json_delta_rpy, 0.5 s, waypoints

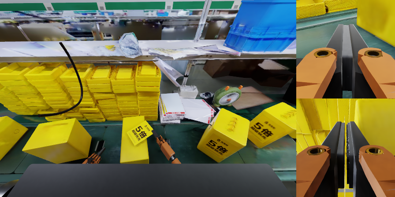R 393 -35 244, 84 54 -1, 0 -1 -100, 1. L 326 352 95, 88 -43 -21, -44 -90 -1, 0. Base. Camera 54 0 921, 71 1 -70, 0 -100 -1

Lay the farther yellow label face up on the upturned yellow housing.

{"right": {"position": {"x": -4.0, "y": 14.0, "z": -8.0}, "rotation": {"roll": 0.1, "pitch": -0.1, "yaw": 0.7}, "grip": 0.00}, "left": {"position": {"x": 0.3, "y": -0.4, "z": -0.3}, "rotation": {"roll": 0.3, "pitch": -0.1, "yaw": -0.3}}, "base": {"forward": -0.1, "left": -0.2, "turn_left": -0.1}}
